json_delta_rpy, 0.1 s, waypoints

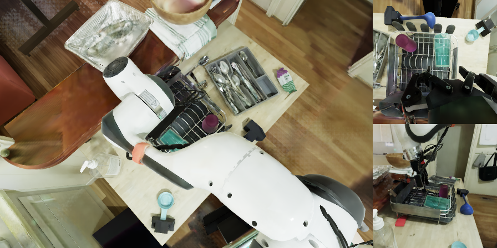R 632 208 203, -29 -10 -95, -32 95 0, 84. Camera 442 217 915, 23 -13 -97, -49 -87 0

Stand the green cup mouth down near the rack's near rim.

{"arm": {"position": {"x": 2.6, "y": 7.2, "z": -14.0}, "rotation": {"roll": -0.3, "pitch": 1.4, "yaw": 0.0}}}
